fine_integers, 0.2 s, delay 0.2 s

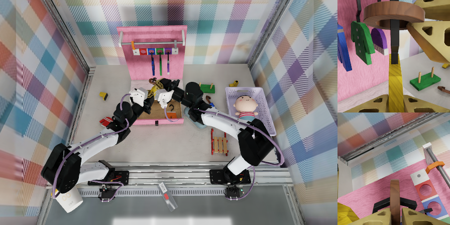R 352 50 325, 55 84 6, 32 -27 91, 6. L 338 83 269, 83 -56 0, -56 -83 1, 10. Camera -161 1 954, 50 0 -87, -1 -100 -1
35166,4957,32459,10138,18267,22017,629,33812,8254,26886,18875,-5690,18778,974

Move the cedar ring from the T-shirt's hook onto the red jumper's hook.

35437,4752,32821,14883,17417,24138,0,33812,8255,26883,18875,-5689,18777,0
